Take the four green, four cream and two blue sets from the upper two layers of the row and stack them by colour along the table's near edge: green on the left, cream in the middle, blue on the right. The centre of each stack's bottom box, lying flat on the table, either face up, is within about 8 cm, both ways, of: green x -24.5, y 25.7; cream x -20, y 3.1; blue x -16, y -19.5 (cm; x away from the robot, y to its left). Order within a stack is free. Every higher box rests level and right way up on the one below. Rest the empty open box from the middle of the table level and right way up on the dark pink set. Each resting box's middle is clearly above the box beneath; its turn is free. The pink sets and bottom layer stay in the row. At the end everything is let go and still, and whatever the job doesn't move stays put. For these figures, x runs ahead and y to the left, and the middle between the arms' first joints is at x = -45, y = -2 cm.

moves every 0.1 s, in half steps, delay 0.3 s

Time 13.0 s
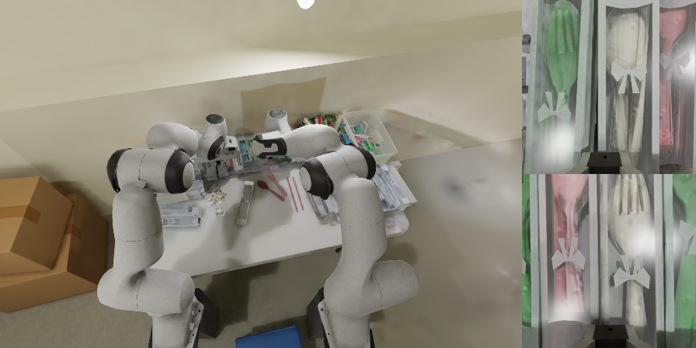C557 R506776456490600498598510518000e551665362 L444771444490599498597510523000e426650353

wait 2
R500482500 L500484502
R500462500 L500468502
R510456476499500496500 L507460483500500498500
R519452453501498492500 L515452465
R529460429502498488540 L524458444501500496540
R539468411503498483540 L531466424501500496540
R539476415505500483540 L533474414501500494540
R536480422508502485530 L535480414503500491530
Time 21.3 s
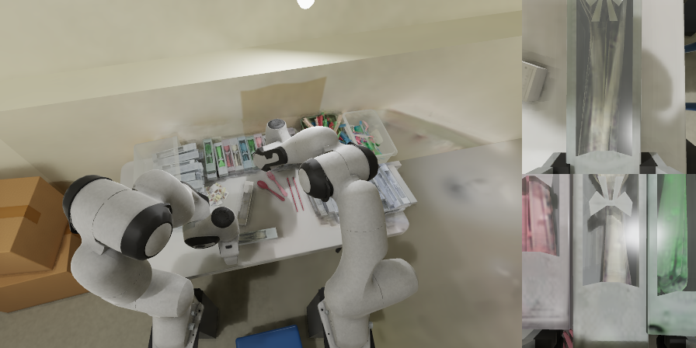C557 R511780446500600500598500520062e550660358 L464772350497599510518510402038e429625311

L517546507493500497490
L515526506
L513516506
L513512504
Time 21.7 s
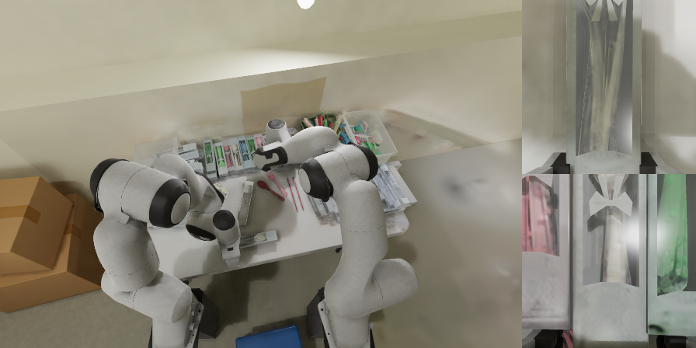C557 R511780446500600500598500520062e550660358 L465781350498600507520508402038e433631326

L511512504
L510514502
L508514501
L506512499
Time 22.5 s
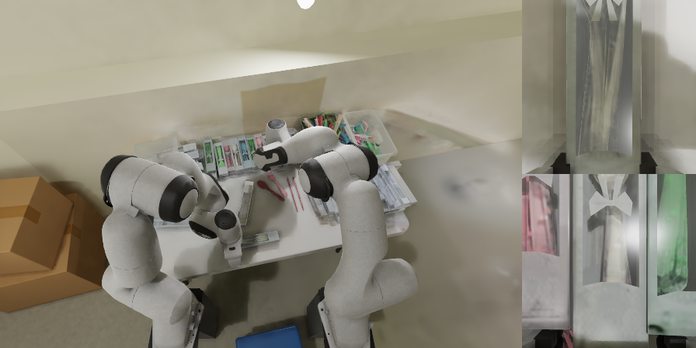C557 R511780446500600500598500520062e550660358 L467784350499600506520506402038e436634331

L500494500
L500494500
L498494500
L498494500
L498494500
L498494500
L498494500
L498494500
L498494500
L498494500
L498494500
L498494498
L497496496
L497498494
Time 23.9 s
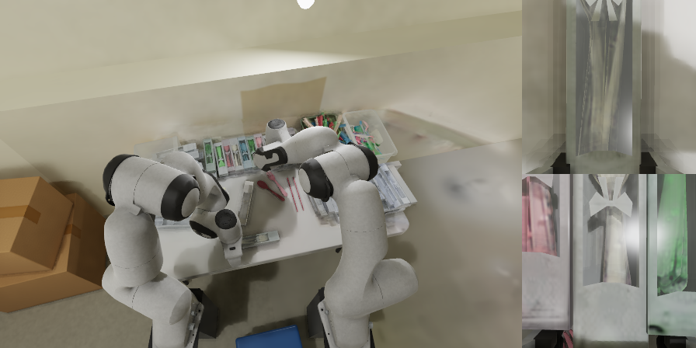C557 R511780446500600500598500520062e550660358 L467785351500600506520506402038e436634331

L497500494
hold
hold
hold
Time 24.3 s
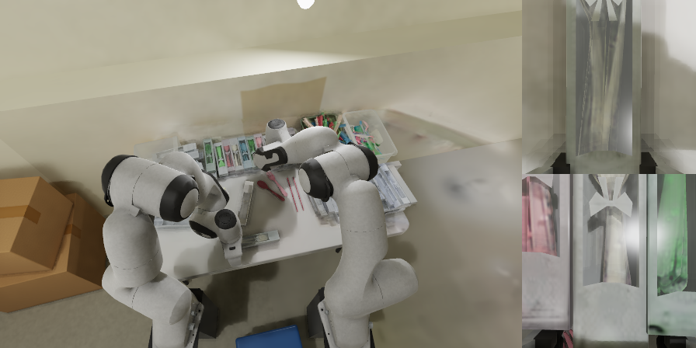C557 R511780446500600500598500520062e550660358 L467784351500600506520506402038e436634331

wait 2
L500504502
L500506502
L500508502
L501510504
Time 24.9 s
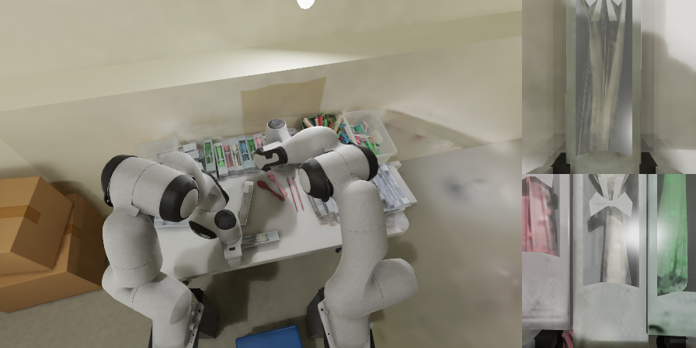C557 R511780446500600500598500520062e550660358 L467784350500600506520506402038e436634331

R500500500500500500460 L501510508500500500525
R500500500500500500460 L504510510500500500525
R500500500500500500460 L504510512500500502524
R500500500500500500463 L504510512498500502505
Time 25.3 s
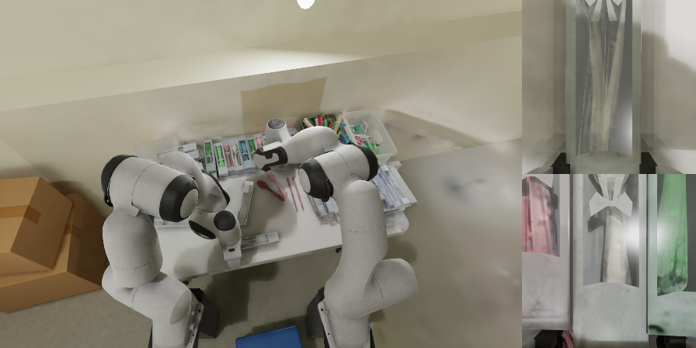C557 R511780446500600500598500520054e550660358 L466784349500600506520506402038e436634331

R500500500500500500463 L504510510
R500500500500500500463 L503510508
L503510506
L502510502
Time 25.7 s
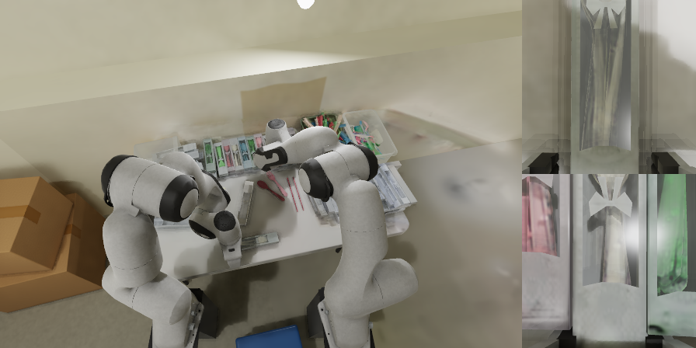C557 R511780446500600500598500520037e550660358 L466784350500600506521506402062e436634331

L502510500
L501490496
L501468496
R502482498 L496426499500500500500
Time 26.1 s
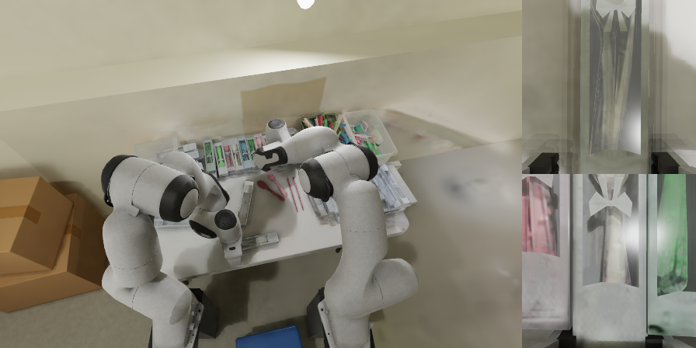C557 R511780446500600500598500520037e550660358 L467784351499600507520507402062e436634331

R503464493 L484382500502498500500
R505430477500496500490 L453378548504484499500e449420314
R506398459498492498490 L419384593506472501500e451434340
R508408406498476498490 L395402632504460501500e453452390
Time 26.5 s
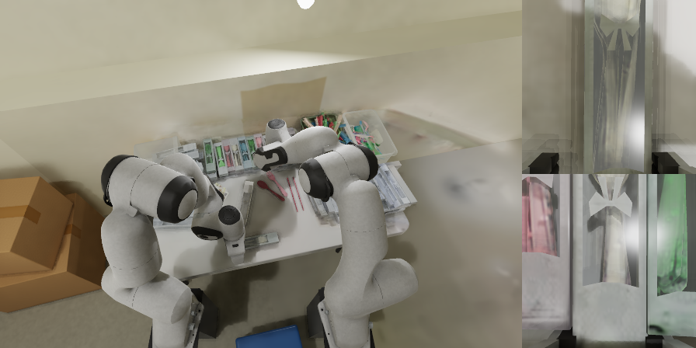C557 R511779447500600500598500520037e550658357 L470782352500600502521502402062e434632327

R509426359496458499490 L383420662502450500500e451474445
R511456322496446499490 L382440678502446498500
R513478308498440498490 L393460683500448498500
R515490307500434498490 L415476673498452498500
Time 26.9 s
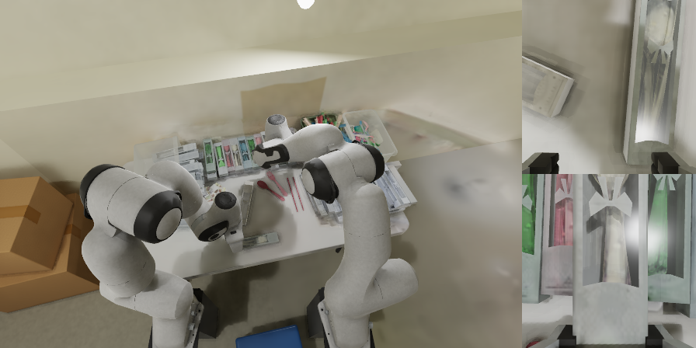C557 R511769442499600501597500526037e551652352 L465773363499600502531502405062e430627318

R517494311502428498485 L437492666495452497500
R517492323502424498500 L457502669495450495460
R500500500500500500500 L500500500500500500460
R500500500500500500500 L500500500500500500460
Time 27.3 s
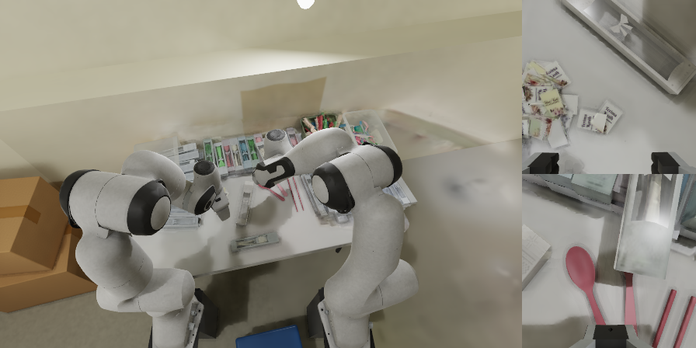C557 R510766416500600499584501555000e554639341 L447765389499600502555503417062e424626319

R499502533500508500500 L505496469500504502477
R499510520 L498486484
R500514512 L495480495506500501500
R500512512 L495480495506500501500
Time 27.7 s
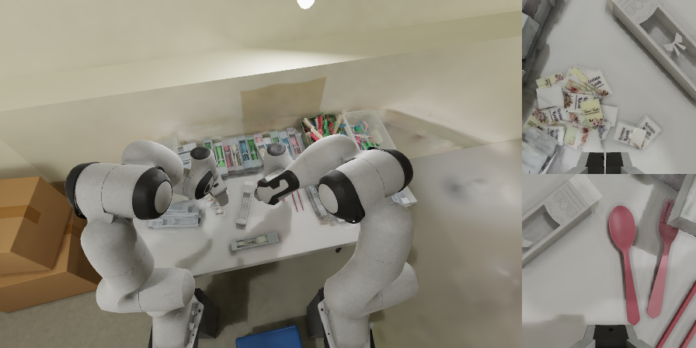C557 R509766404499600500574500568000e556634334 L444766399500600499562499422001e422629326

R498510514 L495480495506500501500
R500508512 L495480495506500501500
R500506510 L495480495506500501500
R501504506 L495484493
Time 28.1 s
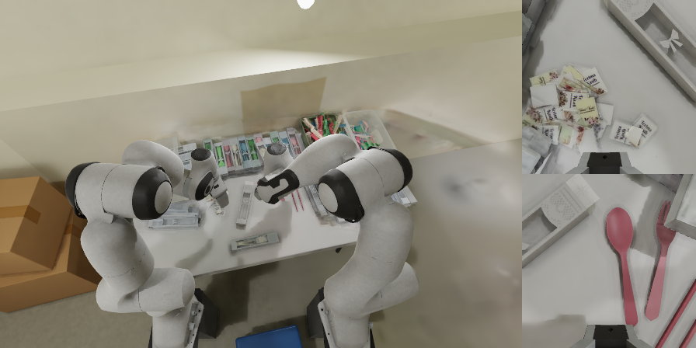C557 R509766405499600500574500567000e556635335 L444767399500600499562499422000e422629326

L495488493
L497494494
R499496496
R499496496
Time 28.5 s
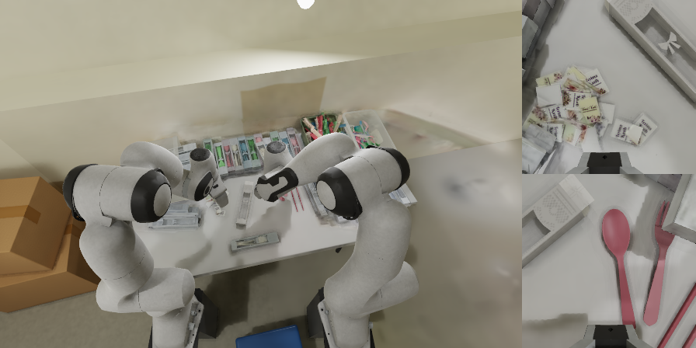C557 R509767407500600499575501567000e555636336 L444764398500600502562501421000e422628324

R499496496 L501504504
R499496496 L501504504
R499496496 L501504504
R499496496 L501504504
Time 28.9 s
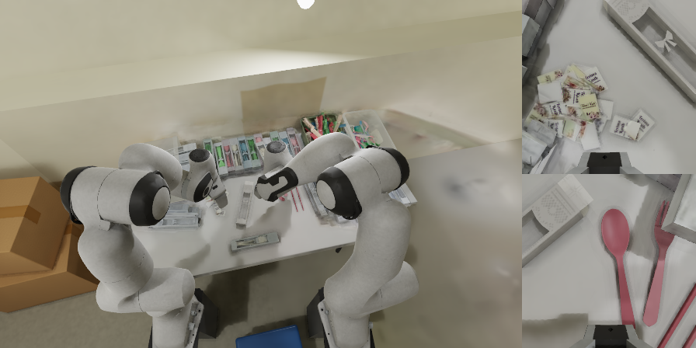C557 R509767407500600499575501567000e555636336 L444764397500600502562502421000e422628322

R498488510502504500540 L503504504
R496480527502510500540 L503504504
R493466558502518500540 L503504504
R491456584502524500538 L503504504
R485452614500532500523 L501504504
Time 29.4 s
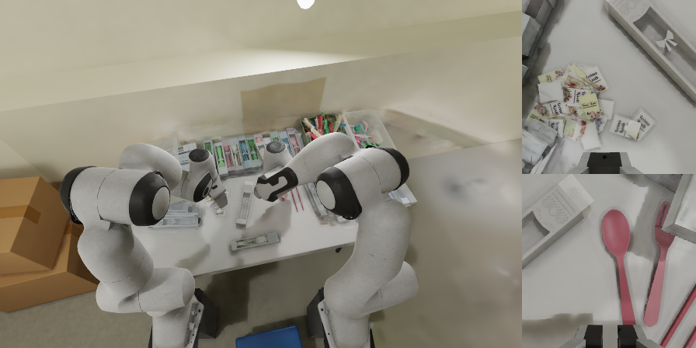C557 R509767407500600499576501566032e555636336 L444764397500600502562502421000e422628322

R478456635500538500508 L501504504
R473478640498540502500 L501504504
R469504638499540504500 L501504504
R471538612497532505500 L501504504
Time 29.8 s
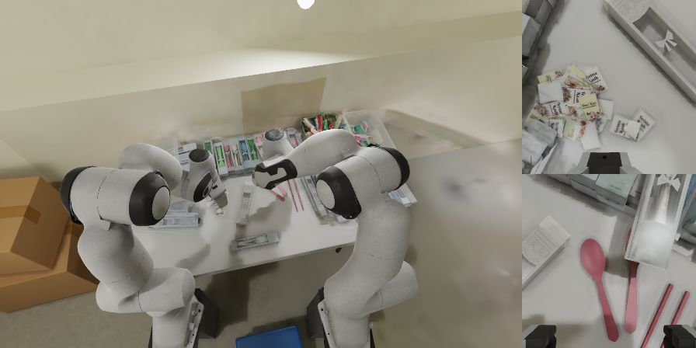C557 R509759418501600501583498556071e555637337 L444764397500600502562502421000e422628322

R473560589497526505500 L501504504
R476566556495516505500 L501504504
R481560533497510505500 L500504502
R485538519497506505500
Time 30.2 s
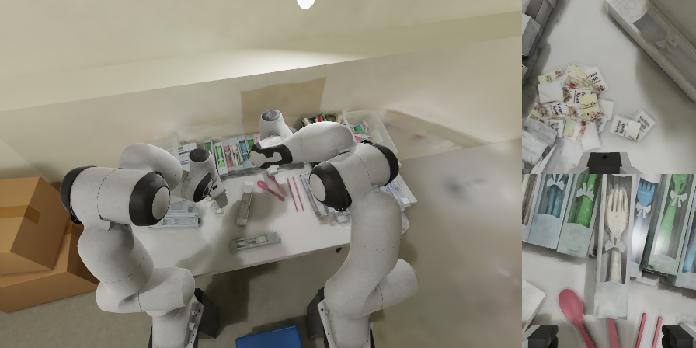C557 R507757438502600502592497539069e552644345 L444764398500600502562502422000e422628323

R488520512499504504500
R489506510499502506500
R491502507
R491502507
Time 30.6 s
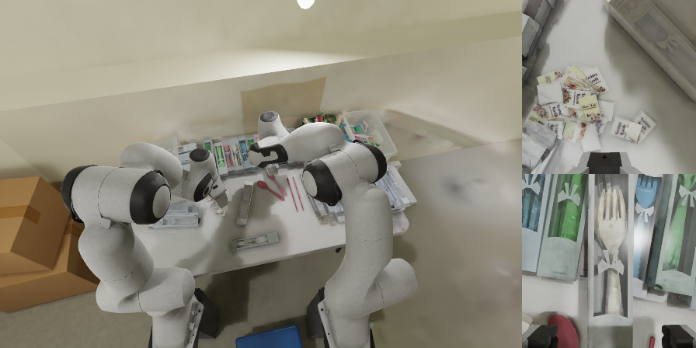C557 R506764441503600500593497536069e550650351 L444764398500600502562501422000e422628323

R493504505
R493504505
R492506503
R494506503
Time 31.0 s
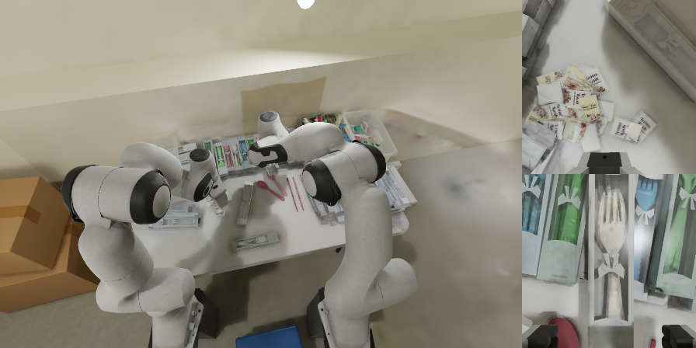C557 R505764442502600501593497536069e550650351 L444764398500600502562501422000e422628323

R496504503
hold
hold
hold
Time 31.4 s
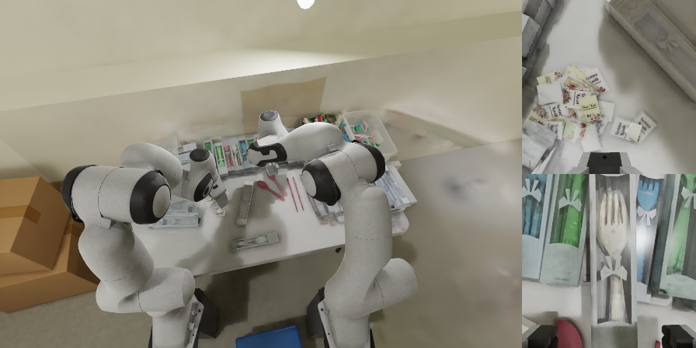C557 R505764442501600500594499534069e550651352 L444764398500600502562501422000e422628323

hold
hold
R506510501
R510522502
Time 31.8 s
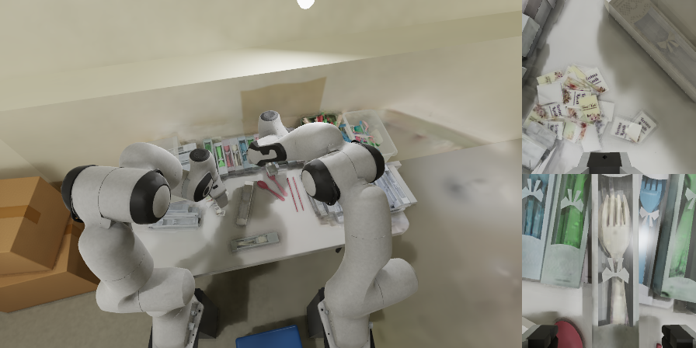C557 R504765442500600500594500535069e550651352 L444764398500600502562501422000e422628323

R510538500
R508548501
R506550499
R504546499
R502530500
